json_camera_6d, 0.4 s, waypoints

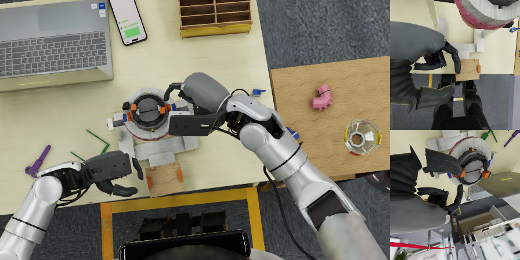R -58 -54 1014, -79 22 57, -20 -97 10, 27, tips 68 94 117, 66 121 143, 46 91 76, 21 106 83, 1 113 79. L -137 124 1073, 72 61 33, -29 69 -66, 30, tips 59 -107 102, 57 -136 124, 32 -104 59, 13 -114 66, -8 -116 61. Camera 1233, 0 -20 -98
{"right": {"position": [-0.058, -0.054, 1.014], "rotation": [-0.576, 0.031, -0.817, -0.198, -0.975, 0.102], "gripper": 0.027, "thumb": [0.068, 0.094, 0.117], "index": [0.066, 0.121, 0.143], "middle": [0.046, 0.091, 0.076], "ring": [0.021, 0.106, 0.083], "little": [0.001, 0.113, 0.079]}, "left": {"position": [-0.137, 0.124, 1.073], "rotation": [0.633, -0.381, -0.674, -0.290, 0.691, -0.662], "gripper": 0.030, "thumb": [0.059, -0.107, 0.102], "index": [0.057, -0.136, 0.124], "middle": [0.032, -0.104, 0.059], "ring": [0.013, -0.114, 0.066], "little": [-0.008, -0.116, 0.061]}}

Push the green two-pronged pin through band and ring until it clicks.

{"right": {"position": [-0.058, -0.054, 1.013], "rotation": [-0.575, 0.030, -0.817, -0.198, -0.975, 0.103], "gripper": 0.030, "thumb": [0.067, 0.095, 0.117], "index": [0.065, 0.120, 0.142], "middle": [0.046, 0.091, 0.076], "ring": [0.021, 0.106, 0.083], "little": [0.001, 0.113, 0.079]}, "left": {"position": [-0.180, 0.127, 1.112], "rotation": [0.901, -0.091, -0.425, -0.195, 0.788, -0.583], "gripper": 0.040, "thumb": [0.060, -0.105, 0.105], "index": [0.057, -0.139, 0.125], "middle": [0.032, -0.104, 0.059], "ring": [0.013, -0.114, 0.066], "little": [-0.008, -0.116, 0.061]}}
